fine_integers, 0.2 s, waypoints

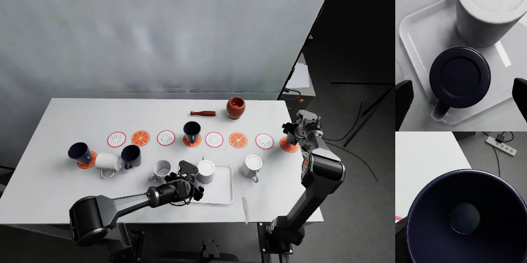R 439 -484 95, 43 -23 -87, -49 -87 -1, 83. L 198 50 101, 39 -23 -89, -50 -87 0, 99. Camera -94 26 952, 55 -2 -84, -4 -100 0
43863,-48424,9509,28322,-7456,7398,8303,19839,4976,10106,28413,-7605,6849,9910

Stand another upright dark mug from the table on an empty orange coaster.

43471,-48209,7309,28456,-7572,7087,4243,21215,4325,7506,28415,-7422,6981,9980
